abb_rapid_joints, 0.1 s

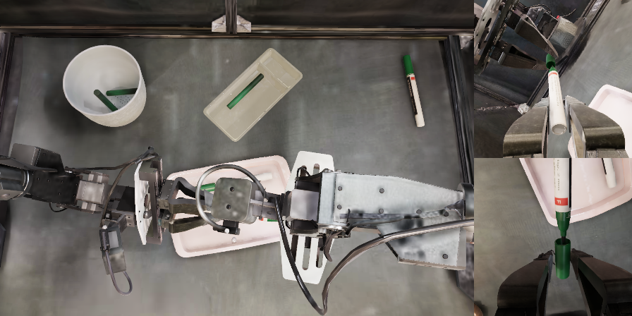R joints -7 5 13 0 71 3, 49 -101 134, 0 -2 -100, 99 -16 0, 14. L joints 24 24 52 33 -78 48, 66 16 125, -17 -99 0, -57 10 -82, 13. Camera -3 -5 703, 25 -1 -97, 1 -100 1
T_ROB_R: MoveAbsJ [-7.0,5.5,13.4,-0.1,70.8,3.0], vmax, fine, tool0;
T_ROB_R: g_MoveTo 13.8;
T_ROB_L: MoveAbsJ [23.6,24.4,51.9,33.1,-78.2,47.8], vmax, fine, tool0;
T_ROB_L: g_MoveTo 12.8;

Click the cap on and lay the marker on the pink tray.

T_ROB_R: MoveAbsJ [-7.0,7.0,11.5,-0.1,71.1,7.2], vmax, fine, tool0;
T_ROB_R: g_MoveTo 0.0;
T_ROB_L: MoveAbsJ [23.7,24.2,51.9,33.1,-77.9,47.7], vmax, fine, tool0;
T_ROB_L: g_MoveTo 0.0;
